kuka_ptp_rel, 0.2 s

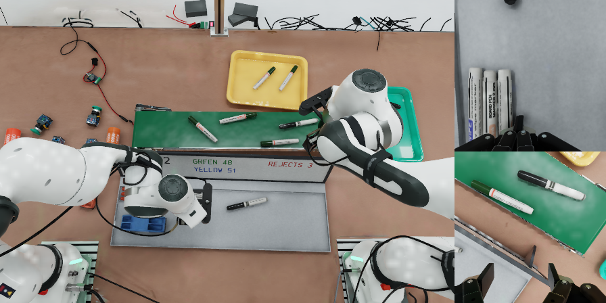R joints -2 -22 32 -147 14 127 -10, 353 -315 219, 0 0 -100, 50 -87 0, 70. L joints -30 16 -32 -146 27 158 6, 178 116 26, 1 0 -100, -100 3 -1, 0. Camera 7 3 1092, 34 -3 -94, -1 -100 3

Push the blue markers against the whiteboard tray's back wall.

R: GRIP(70.2)
L: PTP_REL {A1 0.12, A2 0.28, A3 0.41, A4 0.59, A5 -0.26, A6 -0.26, A7 0.85}
